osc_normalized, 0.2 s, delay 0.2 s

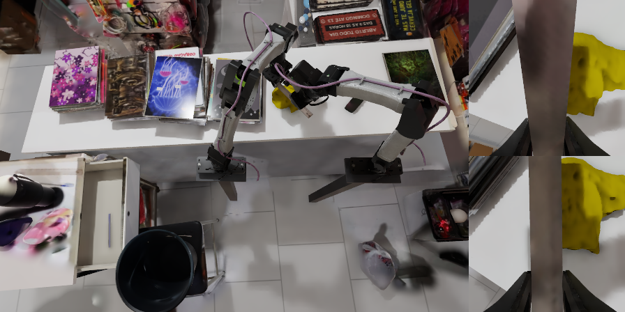R 239 11 141, 26 22 -94, 65 -76 0, 22. L 322 81 128, -11 -10 -99, 64 -77 0, 21. Camera -250 195 1048, 27 6 -96, 2 -100 -5

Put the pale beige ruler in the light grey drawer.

[0.000, 0.000, 0.000, 0.000, 0.000, 0.000, -0.25, 0.000, -0.006, 0.012, -0.014, -0.001, 0.000, 0.75]
